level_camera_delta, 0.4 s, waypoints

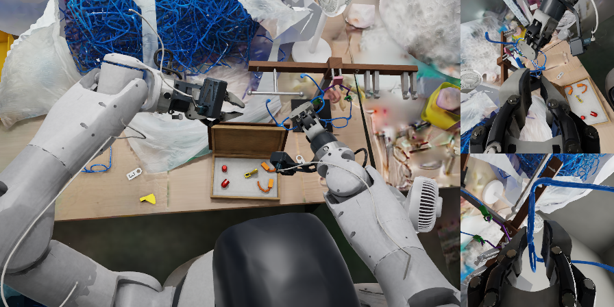R 171 813 397, -28 43 86, -54 -81 23, 18. L 24 710 350, 94 35 -5, -21 46 -86, 10. Camera 1144, 0 94 34, 100 0 0

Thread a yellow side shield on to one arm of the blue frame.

R560510490496474489482 L500550500486469501547
